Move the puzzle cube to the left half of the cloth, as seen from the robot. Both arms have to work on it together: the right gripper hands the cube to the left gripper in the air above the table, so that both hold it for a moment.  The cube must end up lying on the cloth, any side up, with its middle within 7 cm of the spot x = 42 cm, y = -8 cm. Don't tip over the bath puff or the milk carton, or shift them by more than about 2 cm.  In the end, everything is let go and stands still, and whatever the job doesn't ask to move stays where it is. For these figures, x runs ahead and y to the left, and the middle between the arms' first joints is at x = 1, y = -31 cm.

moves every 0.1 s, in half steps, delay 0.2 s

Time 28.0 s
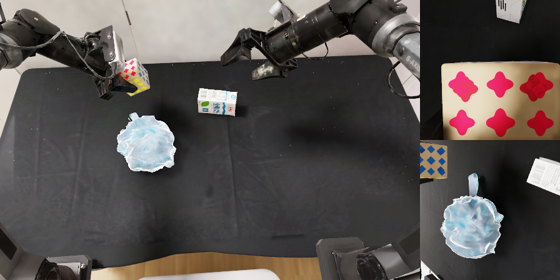C563 R522610350430570511571568521098 L457633358557580517524504403056

R504508494 L426548492491504524490
R502506494 L442538493491502518490
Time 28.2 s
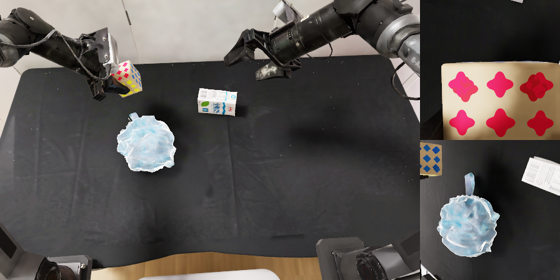C563 R523610350431571512572567521098 L451636358552584515522503403056

R502506494 L446546491493502518490
R502506496 L449556487493502520490
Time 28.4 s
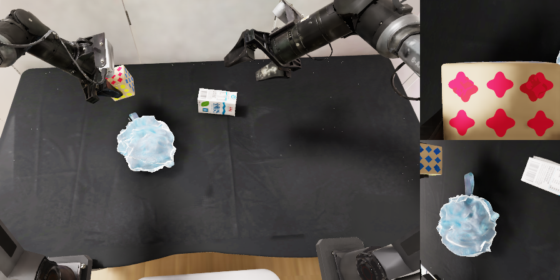C563 R523610350431571511572567521098 L445640358547587513522503402056

R502504498 L443566485493504524490
L457556488495502518490
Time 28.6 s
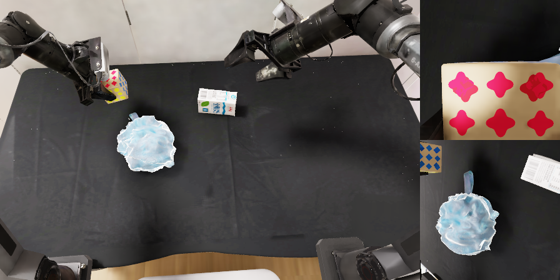C563 R523611349431571511572566521098 L442642357543590511521502402056

L465562486495502512490
L475566485498502508490
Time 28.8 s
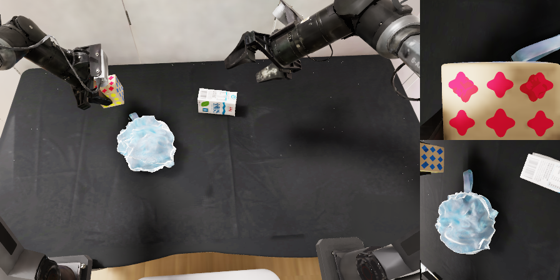C563 R523611349431571510572566521098 L438646357539592510520502402056

L479568485498502508490
L481562485498500508490
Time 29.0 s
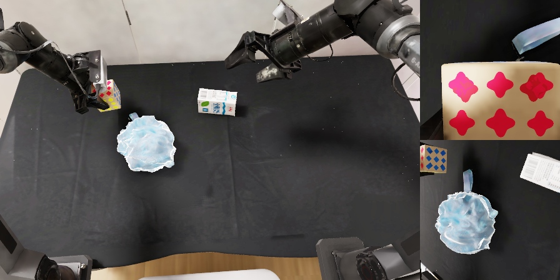C563 R523611349431571510572566521098 L436650356536593509520502402056

L483550487498500506490
L487542489
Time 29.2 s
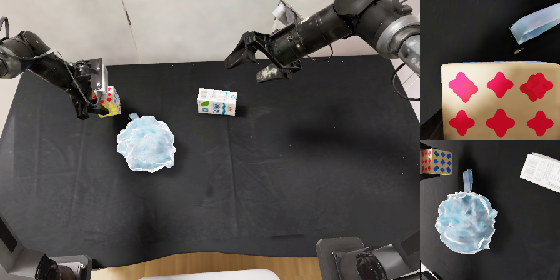C563 R523611349431571510572566521098 L434656355534594509519502402056

L491536490
L495534490
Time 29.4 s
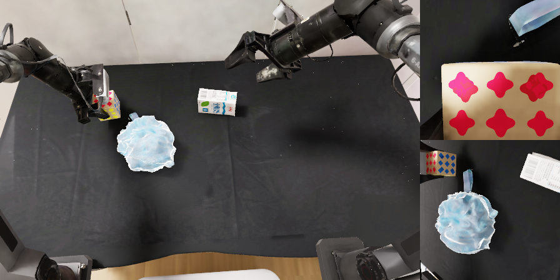C563 R523611349431571510572566521098 L434658355534594509519502402056

L496530490
L498528490
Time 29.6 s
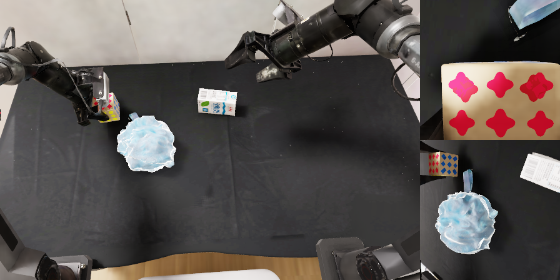C563 R523611349431571510572566521098 L433660354533594509519502402056

L498526490
L498526490
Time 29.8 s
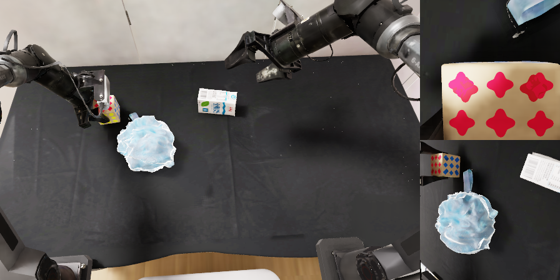C563 R523611349431571510572566521098 L433662354532594509518503402056

L498522492
L500516494
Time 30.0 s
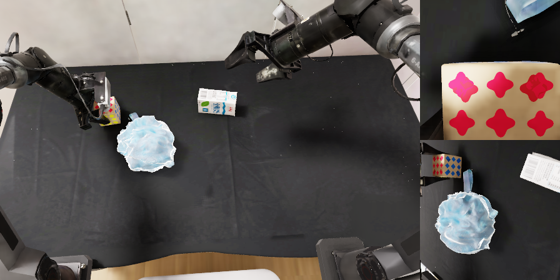C563 R523611349431571510572566521098 L433663354532594509518503402056

L500512494
L500510494
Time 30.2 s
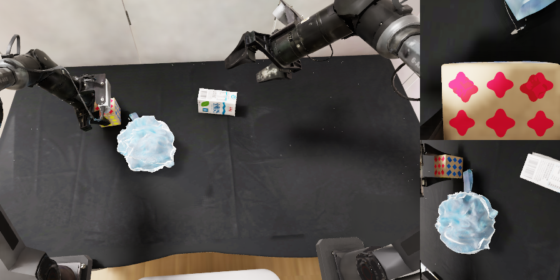C563 R523611349431571510572566521098 L432665353532594509518503402056

L500510494
L500508494
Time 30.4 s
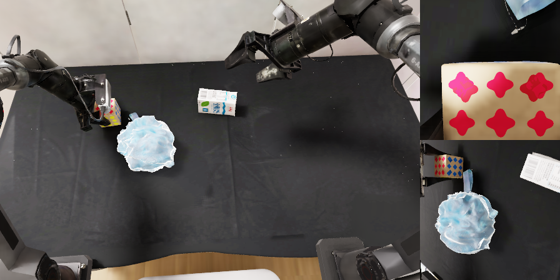C563 R523611349431571510572566521098 L432665353532594509518503402056

L500508494
L500506494
L500502498
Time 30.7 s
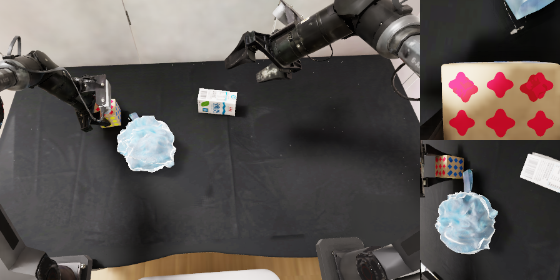C563 R523611349431571510572566521098 L433665353533594508519502402056

hold
hold
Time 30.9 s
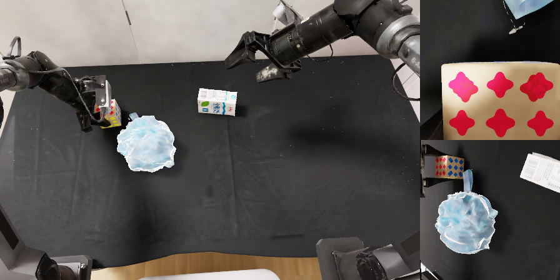C563 R523611349431571510572566521098 L432665353533594508519502402056

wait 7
L500502498500500500540
L500502498500500500540
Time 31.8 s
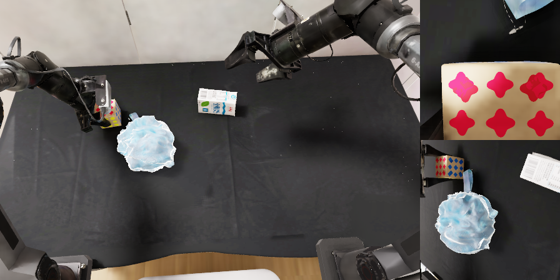C563 R523611349431571510572566521098 L432665353533594508519502402056

L500502498500500500537
L500496504500500500517
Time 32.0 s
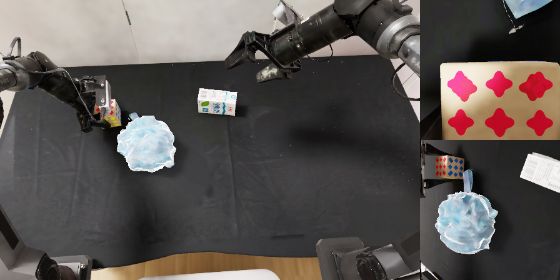C563 R523611349431571510572566521098 L432666353533594508519502402072

L500496504
L500496504
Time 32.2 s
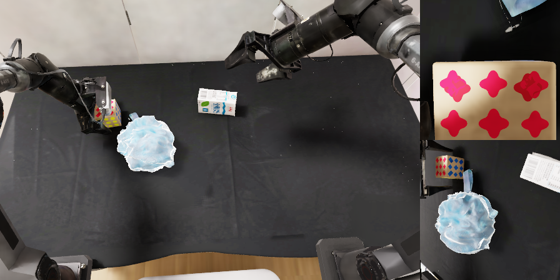C563 R523611349431571510572566521098 L432666352533594508519501402098

L500496504
L500496504
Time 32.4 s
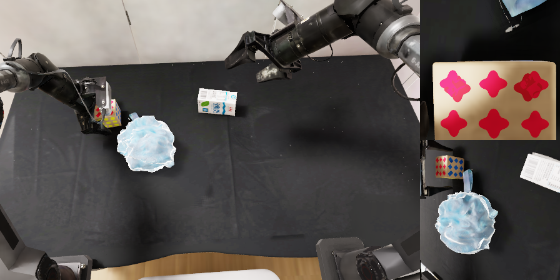C563 R523611349431571510572566521098 L432666352533594508519501402098

L488462497
L474428491
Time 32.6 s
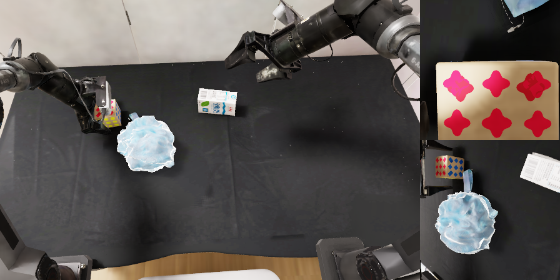C563 R523611349431571510572566521098 L432666353533594508519502402098

L463390488
L452366490
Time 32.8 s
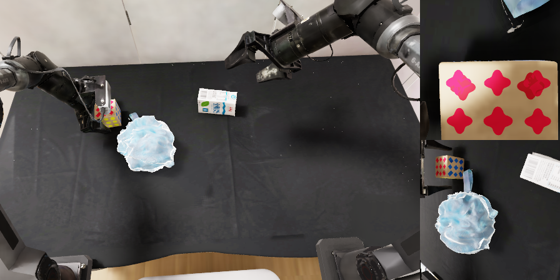C563 R523611349431571510572566521098 L432664352533594507519501402098

L466402490
L482448491
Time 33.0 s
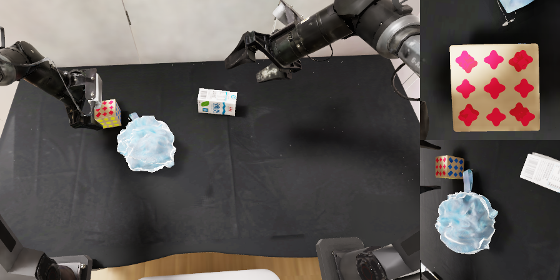C563 R523611349431571510572566521098 L428653352533594507518501402098

L494482494
L500492496
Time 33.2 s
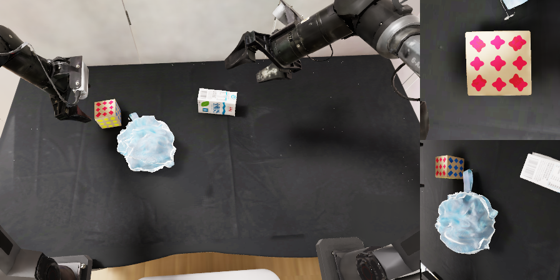C563 R523611349431571510572566521098 L425647351533594508519502402098

L500492498
L500492498
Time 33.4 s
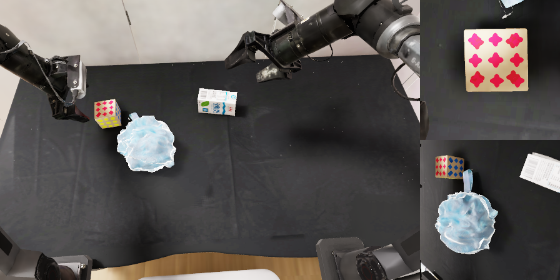C563 R523611349431571510572566521098 L425647351533594508519501402098

L500492498
L500494500
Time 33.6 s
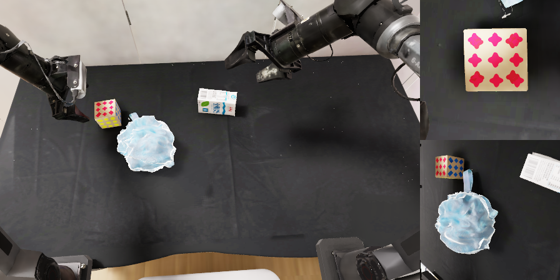C563 R523611349431571510572566521098 L425647351533594508519501402098

hold
hold
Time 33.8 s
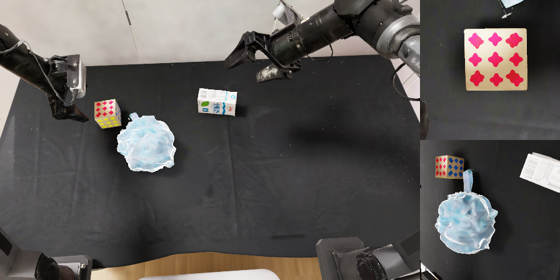C563 R523611349431571510572566521098 L425646351533594508519502402098

hold
hold
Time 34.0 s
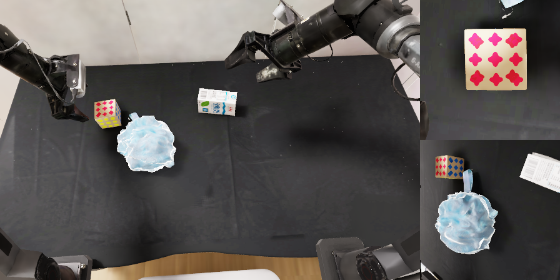C563 R523611349431571510572566521098 L425646351533594508519501402098

hold
hold
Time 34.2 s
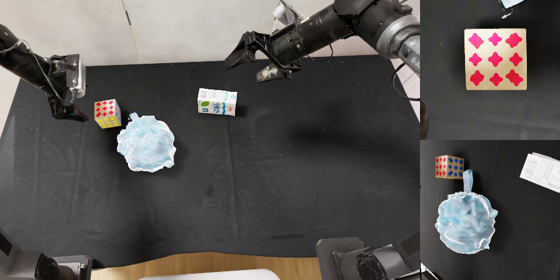C563 R523611349431571510572566521098 L425646351533594508519501402098

hold
hold
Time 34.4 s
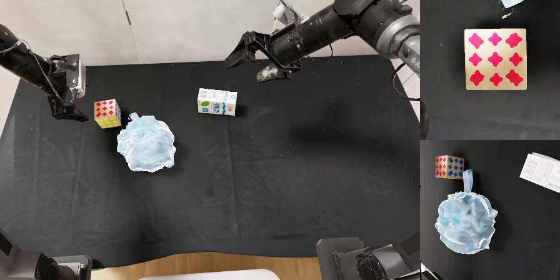C563 R523611349431571510572566521098 L425646351533594508519501402098

hold
hold
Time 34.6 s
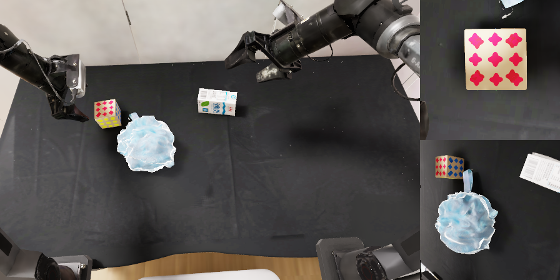C563 R523611349431571510572566521098 L425646351533594508519501402098

hold
hold
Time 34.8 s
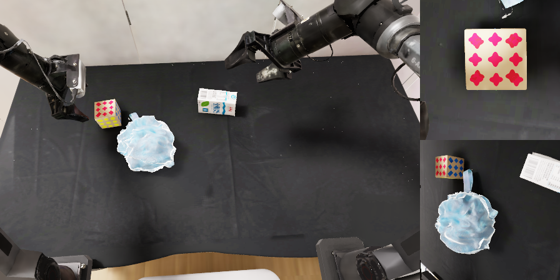C563 R523611349431571510572566521098 L425646351533594508519501402098

hold
hold
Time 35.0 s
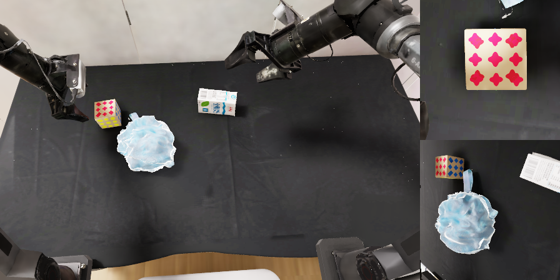C563 R523611349431571510572566521098 L425646351533594508519501402098

done
